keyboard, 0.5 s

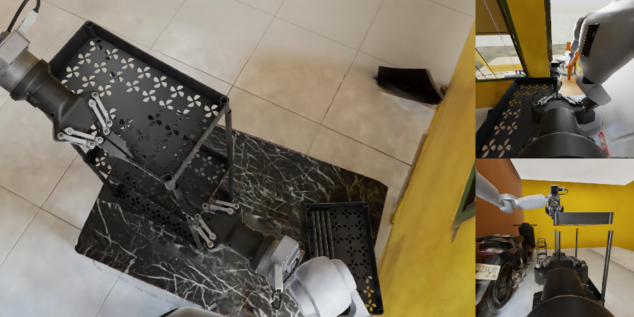R -108 783 235, -83 6 56, 56 -1 83, 11. L -165 668 260, 70 56 -44, -53 -1 -85, 4. Camera 1246, 0 93 36, 100 0 0

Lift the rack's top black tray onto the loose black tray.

R> a1 f1 s1 z20 L> x4
